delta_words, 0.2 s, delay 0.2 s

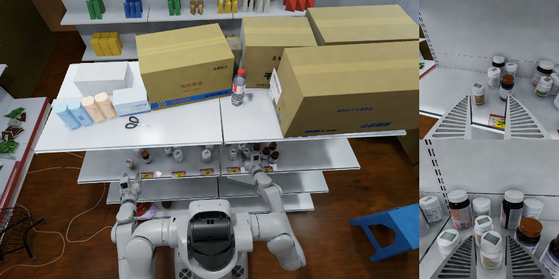R 219 1219 700, -12 51 85, 99 1 14, 55. L -438 1140 521, -23 47 85, 97 0 26, 62. Camera 1304, -1 84 55, 100 1 0

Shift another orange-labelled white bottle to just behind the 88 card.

R down 6 away 12 tipaway 0 open 1 L right 0 tipaway 0 close 1
